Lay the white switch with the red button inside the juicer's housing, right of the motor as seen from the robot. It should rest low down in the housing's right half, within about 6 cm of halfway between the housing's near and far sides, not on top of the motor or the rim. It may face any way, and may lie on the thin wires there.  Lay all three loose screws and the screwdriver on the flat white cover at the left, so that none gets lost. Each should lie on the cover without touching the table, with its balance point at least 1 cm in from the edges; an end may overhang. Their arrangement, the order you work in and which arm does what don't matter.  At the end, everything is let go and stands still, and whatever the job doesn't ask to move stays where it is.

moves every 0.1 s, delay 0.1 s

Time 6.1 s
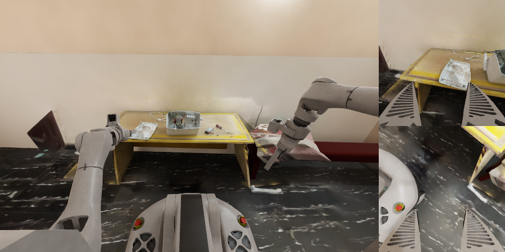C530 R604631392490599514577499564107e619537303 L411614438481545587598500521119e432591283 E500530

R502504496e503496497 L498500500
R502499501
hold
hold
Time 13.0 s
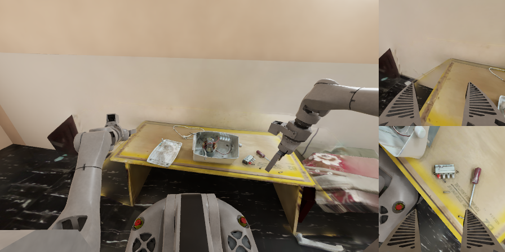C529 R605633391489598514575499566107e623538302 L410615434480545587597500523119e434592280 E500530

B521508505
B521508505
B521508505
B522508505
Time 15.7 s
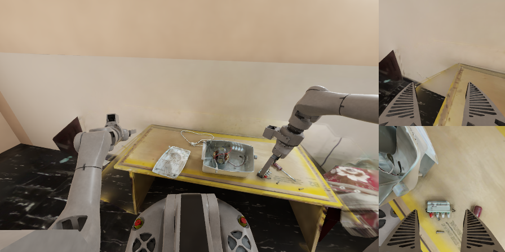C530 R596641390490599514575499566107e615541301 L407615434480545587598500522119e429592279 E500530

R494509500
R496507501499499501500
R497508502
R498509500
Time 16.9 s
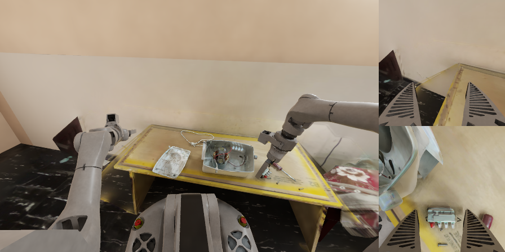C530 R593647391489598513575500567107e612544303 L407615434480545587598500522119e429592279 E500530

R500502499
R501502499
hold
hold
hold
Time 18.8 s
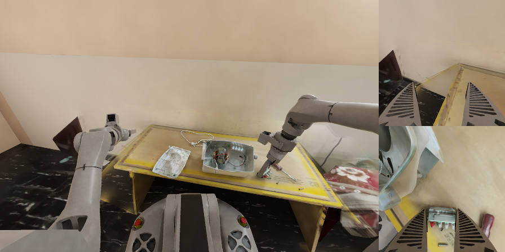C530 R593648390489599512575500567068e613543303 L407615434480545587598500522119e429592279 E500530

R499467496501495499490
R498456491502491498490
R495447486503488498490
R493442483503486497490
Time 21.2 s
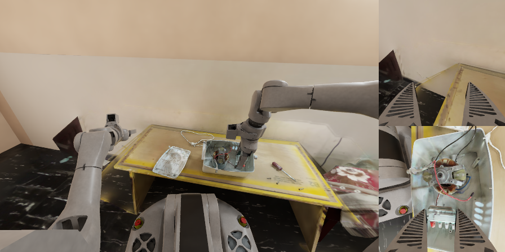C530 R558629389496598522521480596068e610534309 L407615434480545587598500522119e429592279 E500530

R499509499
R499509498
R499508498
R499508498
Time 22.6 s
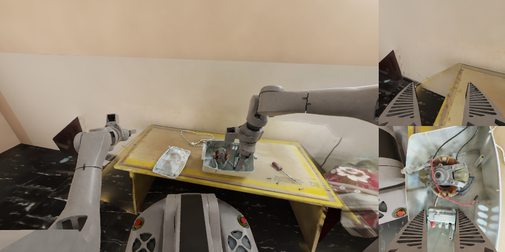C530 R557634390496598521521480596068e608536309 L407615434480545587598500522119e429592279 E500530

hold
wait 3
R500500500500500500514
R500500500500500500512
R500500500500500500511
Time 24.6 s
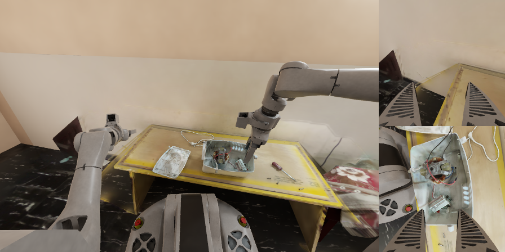C530 R569614386494598521540483590077e616529303 L407615434480545587598500522119e429592279 E500530

R540487508501513504500
R532493506501510503500
R530497507501510504500
R533502508501511504500
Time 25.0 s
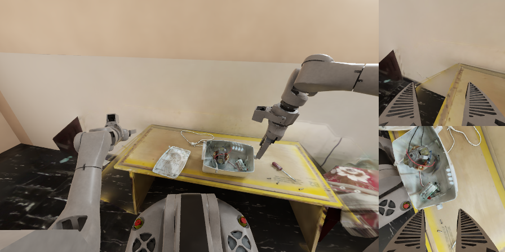C530 R582611389492597523554485583077e620528298 L407615434480545587598500522119e429592279 E500530

R537506507500512504500
R535511507500512504500
R534514508500512504500
R533517507500512504500
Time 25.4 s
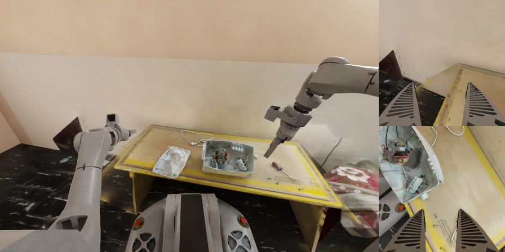C530 R596616392491597524568489573077e622531295 L407615434480545587598500522119e429592279 E500530

R532519507500512504500
R531521507500512503500
R530522507499512503500
R527524507499512504500
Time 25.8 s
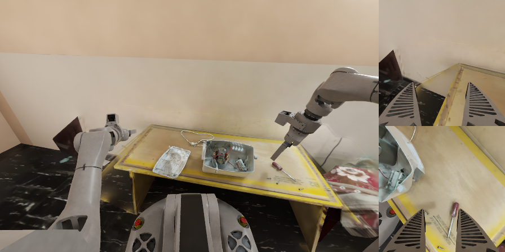C530 R609624394490596524579493560077e621534295 L407615434480545587598500522119e429592279 E500530

R524525508500511504500
R522525507500510503500
R514517505499507502500
R509515505499505501500
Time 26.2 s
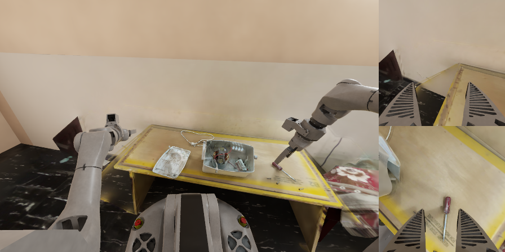C530 R617633397489596525587497549077e619538297 L407615434480545587598500522119e429592279 E500530

R505514507500504502500
R504514506500504502500
R504511505500504501500
R503508504500503501500
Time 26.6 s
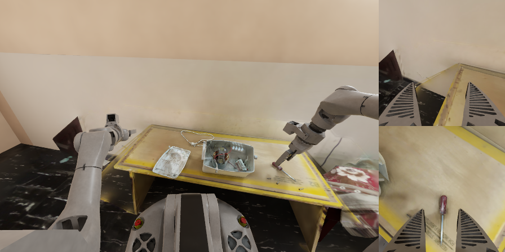C530 R619638398489596524590499544077e617541300 L407615434480545587598500522119e429592279 E500530

R502505503
R499504503
R498504503
R498505504
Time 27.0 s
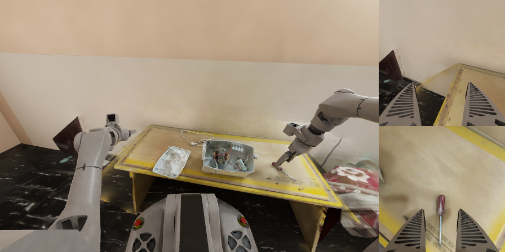C530 R620640399489596524590500543077e615542301 L407615434480545587598500522119e429592279 E500530

R498506504
R498506503
R498503503
R498500502
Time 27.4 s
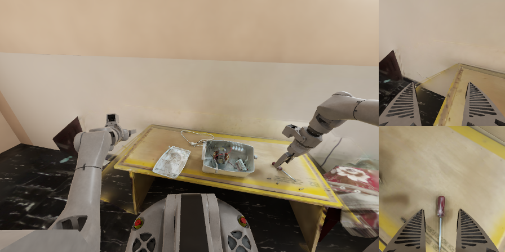C530 R620643400489596524590500543077e614543302 L407615434480545587598500522119e429592279 E500530

R498499502
R499499502
R499499502
R499499501
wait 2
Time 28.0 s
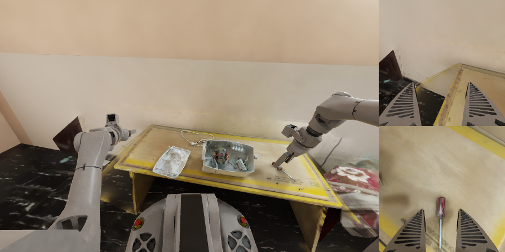C530 R620643400489596525590500543077e614544302 L407615434481545587598500522119e429592279 E500530

hold
hold
R500505502500501500466
R499509503500502500466
R499510503500502499483
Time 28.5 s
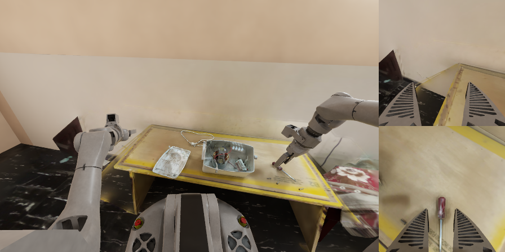C530 R619644400489596525591500542039e613544302 L407615434481545587598500522119e429592279 E500530

R499506502500501499505
R499506501
R500506501
R500507501500501500500
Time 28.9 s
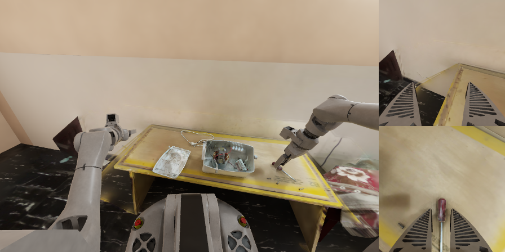C530 R619647401489596525591499541043e612546303 L407615434481545587598500522119e429592279 E500530

R500505502
R500505502
R500505502501501500500
R500503501
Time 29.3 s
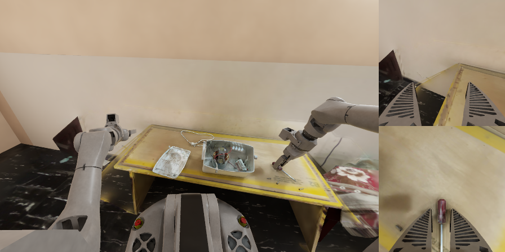C530 R618649402489596526592500540043e611547303 L407615434481545587598500522119e429592279 E500530

R501502499
hold
hold
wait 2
R500500501500500500460
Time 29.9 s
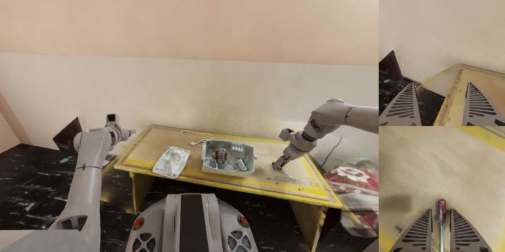C530 R619649402490596526592499539043e611547303 L407615434481545587598500522119e429592279 E500530

R500500501500500500460
R500500500500500500476
R500500500499500500481
R500500500499500500481
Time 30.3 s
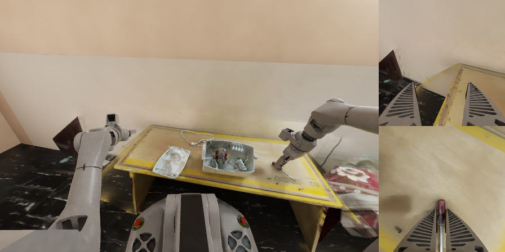C530 R618649402489596526592500539019e611547303 L407615434481545587598500522119e429592279 E500530

R501500500500500499481
R502500499
R502500499
hold
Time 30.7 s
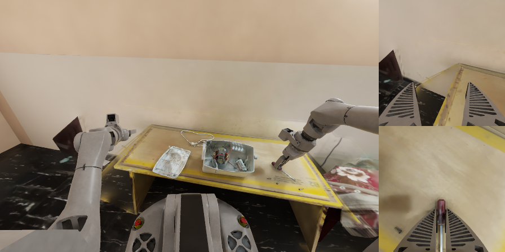C530 R618649402490596526592499539019e611547303 L407615434481545587598500522119e429592279 E500530

hold
hold
hold
R500492500
R499484500
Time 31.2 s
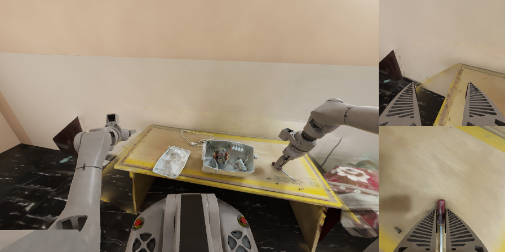C530 R618648401490596525592499539019e612546303 L407615434481545587598500522119e429592279 E500530

R493470502501495499490
R485460503501489498490
R477453504502485497490
R471450506503484497490
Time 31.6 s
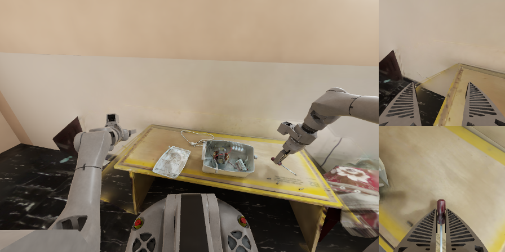C530 R610633402488596525585497553019e615539302 L407615434481545587598500522119e429592279 E500530

R466451506503484497490
R464452506502483497490
R460455505502483497490
R457456506503483498490
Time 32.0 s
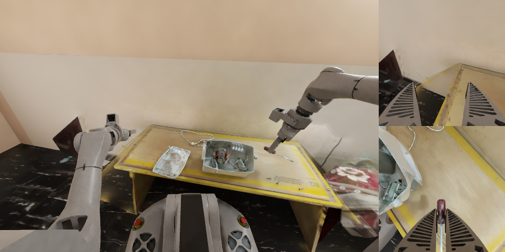C530 R597617402486596524572493569019e616532302 L407615434481545587598500522119e429592279 E500530

R460466504503485498490
R465475504503487498490
R466480503502488499490e495496507
R478487502501492499490e496498505
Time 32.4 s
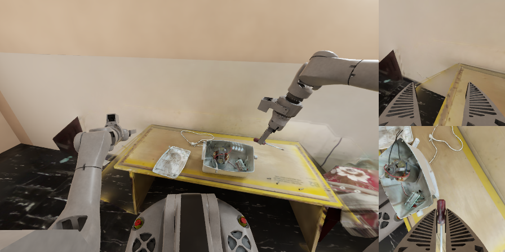C530 R582606403483596524557489581019e615527305 L407615434481545587598500522119e429592279 E500530

R476493500501492499490
R469495499501490499490
R463491500502489499490
R476494501501492499490
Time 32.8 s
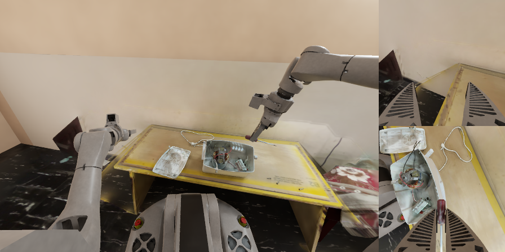C530 R571604402481596523548488587019e613527307 L407615434481545587598500522119e429592279 E500530

R476497500501492499490
R469499500502490499490
R462499499502489499490
R475499500502492499490
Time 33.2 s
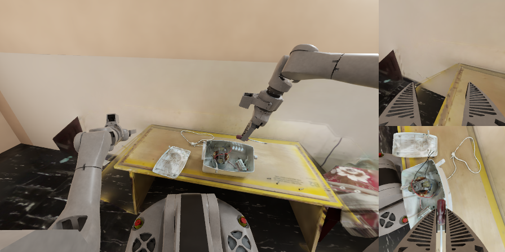C530 R558603400479595522536487592019e611526309 L407615434481545587598500522119e429592279 E500530

R475499500502492500490
R469500500502490500490
R462500500503488499490
R474501500502492499490
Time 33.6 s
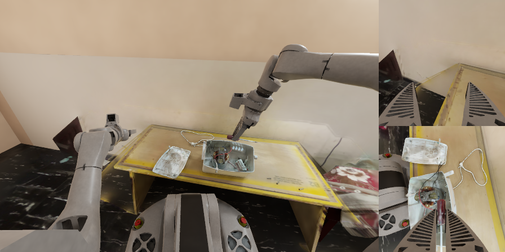C530 R548602400477595521526485595019e608526311 L407615434481545587598500522119e429592279 E500530

R474501499502492500490
R468501499502490500490
R462500498502489500490
R474500499502492500490
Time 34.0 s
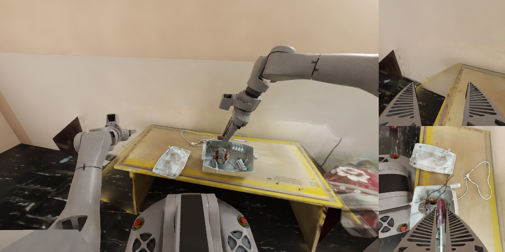C530 R535602398474594520513483598019e604526314 L407615434481545587598500522119e429592279 E500530

R474500499502492500490
R467499499503490500490
R461498498503489500490
R473499499502492500490
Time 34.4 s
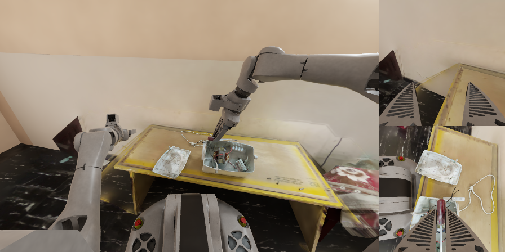C530 R524602397472594520502480598019e600526317 L407615434481545587598500522119e429592279 E500530

R473499500502492501490
R468500500503490501490
R461501498503489500490
R473501499502493500490
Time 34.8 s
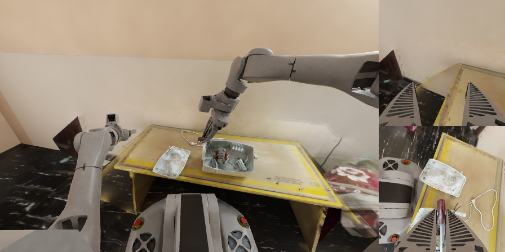C530 R513602396469593519491477597019e596526320 L407615434481545587598500522119e429592279 E500530

R474505500502492501490
R469509502503490501490
R462511501503489501490
R475508500502493500490
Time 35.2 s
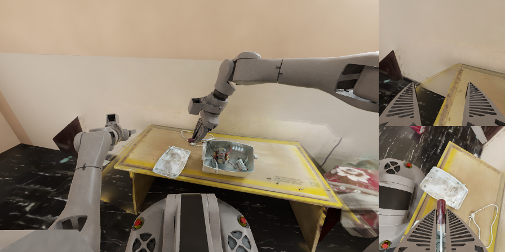C530 R500604396465592518479474594019e590529322 L407615434481545587598500522119e429592279 E500530

R477513500502493500490
R473519502503490501490
R468524501503488501490
R479517500502493500490
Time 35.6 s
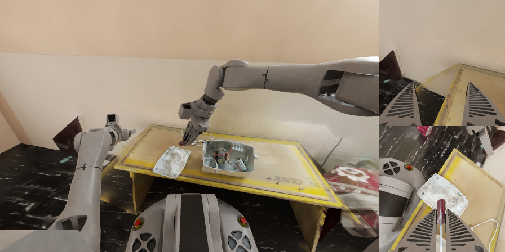C530 R490610396462591517468470590019e584532324 L407615434481545587598500522119e429592279 E500530

R480518500502493501490
R476523503504491501490
R473529502504489501490
R481520500502492501490
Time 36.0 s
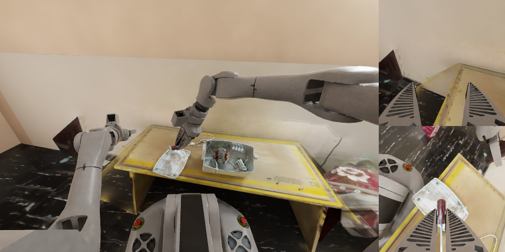C530 R481618397459590516459466584019e578537325 L407615434481545587598500522119e429592279 E500530

R482521500502493501490
R479527502503491501490
R475533500503489501490
R483522499502492500490
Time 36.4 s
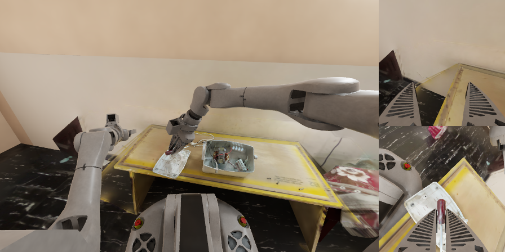C530 R474627398456589515450462578019e571542325 L407615434481545587598500522119e429592279 E500530

R487521498502493500490
R488522501503493501490
R489524499502494501490
R491520498501495501490
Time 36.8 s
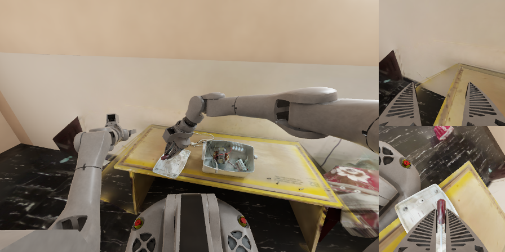C530 R470633399454588514445459573019e566546324 L407615434481545587598500522119e429592279 E500530

R494513498501496500490
R497512499
R498512499
R499512499
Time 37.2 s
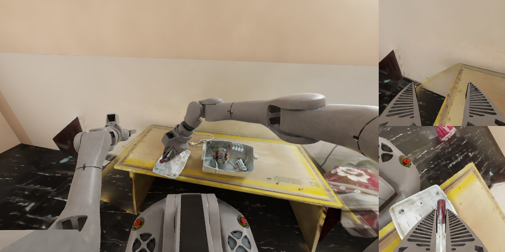C530 R468638399453587513443459571019e562549323 L407615434481545587598500522119e429592279 E500530

R499510498
R499509499
R500509499
R500510499
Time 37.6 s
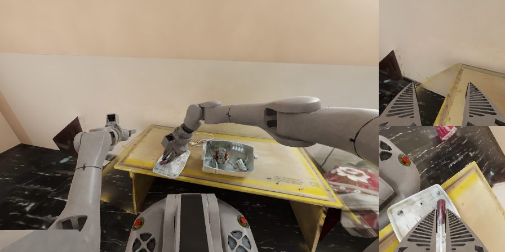C530 R468640399453587513443459571019e561551323 L407615434481545587598500522119e429592279 E500530

R501509498
R500506498
R500503499
R501503499
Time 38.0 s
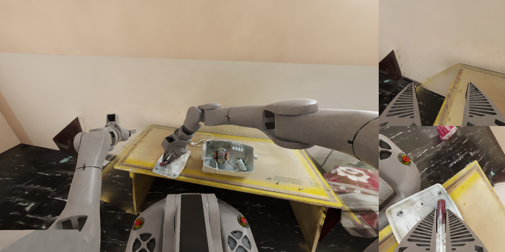C530 R468641399453587513443459571019e560551322 L407615434481545587598500522119e429592279 E500530

R501503499
R501503499
R500502499
hold
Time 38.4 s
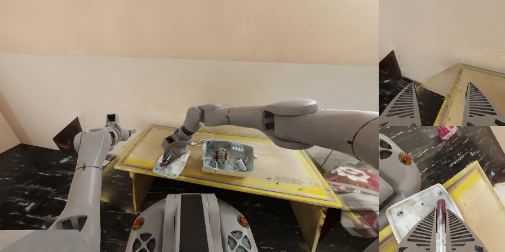C530 R468642398453587513443459571019e560552322 L407615434481545587598500522119e429592279 E500530

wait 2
R500500500500500500514
R501499500500500500511
R501499500500500500511
R501498500
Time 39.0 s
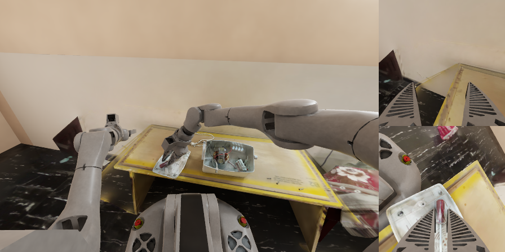C530 R468642398453587513443459571028e561551322 L407615434481545587598500522119e429592279 E500530

R504492499
R507486499
R519475498499503499500
R529467496497506498500
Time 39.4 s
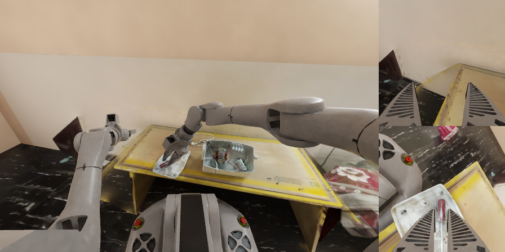C530 R471638396454588513442460571029e566549323 L407615434481545587598500522119e429592279 E500530

R534468498496508498500
R534472499496508498500
R533475499496507499500
R521480500498505500500
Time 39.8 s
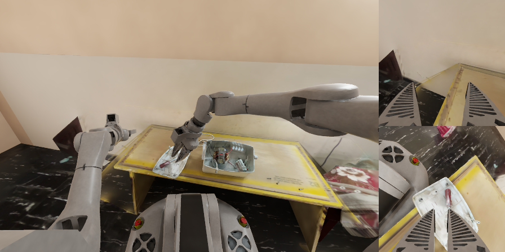C530 R486629395459590512449466579029e579542324 L407615434481545587598500522119e429592279 E500530

R522482500498505499500
R527480497497506498500
R533478498496508498500
R522483499497506499500e514494496
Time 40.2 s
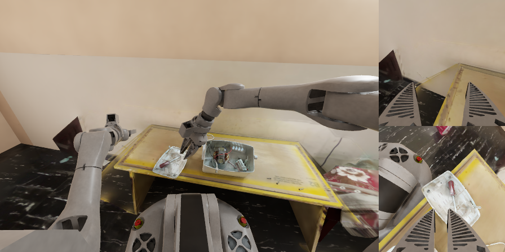C530 R495624394463592511453471584029e585538323 L407615434481545587598500522119e429592279 E500530

R522484499498505499500
R528485496497506499500
R535483496497507498500
R523484498498505499500
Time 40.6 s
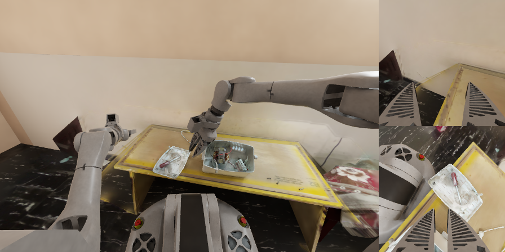C530 R507619393466593511460475588029e592535320 L407615434481545587598500522119e429592279 E500530

R522485498498505499500
R528484496497507499500
R534482496497508499500
R523487497498505499500e513484494
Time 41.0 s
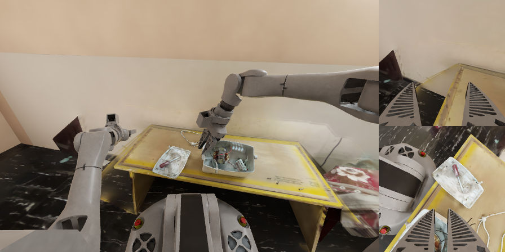C530 R518615391469595510467479592029e598531318 L407615434481545587598500522119e429592279 E500530

R524489497497505499500e512484494
R529485498498506499500
R535485497498507499500
R524490496498505499500
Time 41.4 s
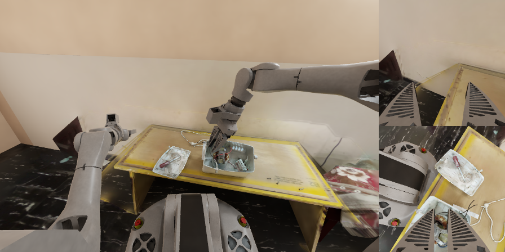C530 R530611391472595510473482595029e603527315 L407615434481545587598500522119e429592279 E500530

R524492496498506499500
R530493494497507499500
R537492494496508499500e514486489
R524493496498505499500e509485492
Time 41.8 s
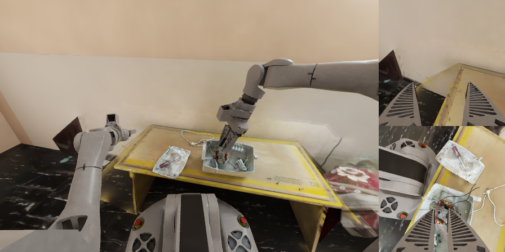C530 R542611389475597508481487597029e608525311 L407615434481545587598500522119e429592279 E500530

R523488501500505499500
R529490498499506499500
R536493495497508499500
R525495497498506500500
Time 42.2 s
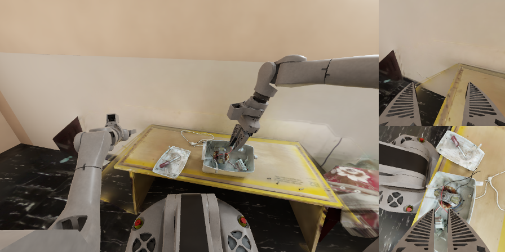C530 R552608388477597508488489599029e612522308 L407615434481545587598500522119e429592279 E500530

R526496498499506499500
R533496496498506498500e509489490
R538495496498507498500e509488489
R522489502500505500500
